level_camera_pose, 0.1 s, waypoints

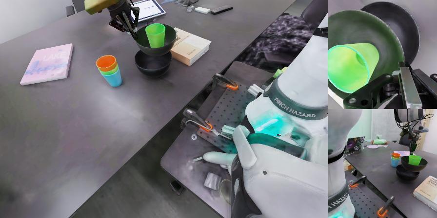R -136 305 559, 30 95 1, -95 30 0, 4. Camera 472, -4 84 54, 100 5 0
R466576390530595501405530500004

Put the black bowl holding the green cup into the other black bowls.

R464579386531595500405531501000
